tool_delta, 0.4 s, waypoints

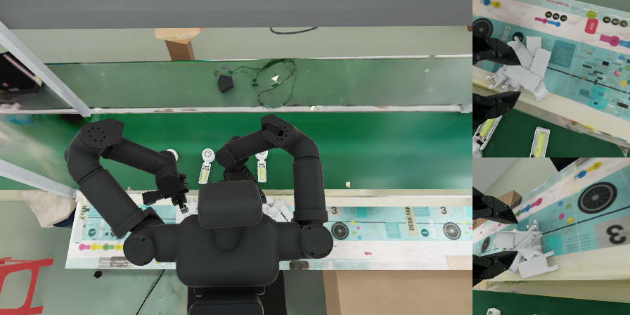R 98 1233 201, 44 80 -40, 24 32 91, 52. L -244 1231 214, -1 99 -11, -29 10 95, 52. Camera 1323, -1 94 33, 100 1 0

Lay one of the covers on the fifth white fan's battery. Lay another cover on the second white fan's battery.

R501500500500500500499 L495495508502500536501
